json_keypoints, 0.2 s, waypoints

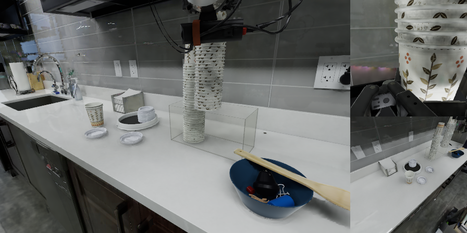R 679 -309 463, 93 36 -7, -36 93 0, 72. Camera 130 -571 358, 75 57 -34, 59 -80 -5
{"arm": {"points": [567.0, -352.5, 471.1, 695.3, -352.6, 462.5, 662.2, -266.4, 462.8]}}

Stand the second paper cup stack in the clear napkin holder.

{"arm": {"points": [597.0, -373.7, 476.1, 720.9, -370.0, 469.1, 702.6, -308.6, 469.0]}}
